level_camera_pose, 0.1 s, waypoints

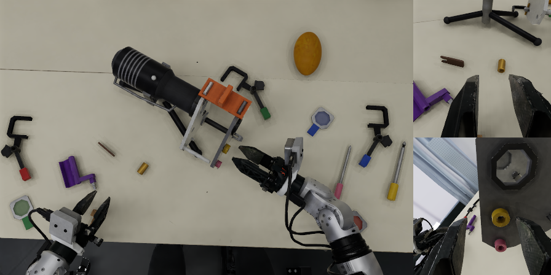R 68 720 148, -86 -1 51, 35 70 62, 42. L -216 753 64, 42 32 85, 90 -8 -42, 26. Camera 840, 0 97 25, 100 0 0
R517680287414499551535570562042 L446688266542532585590492458026

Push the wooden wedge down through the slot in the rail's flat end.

R517680287414498551535571562042 L440694258537542583592495462026
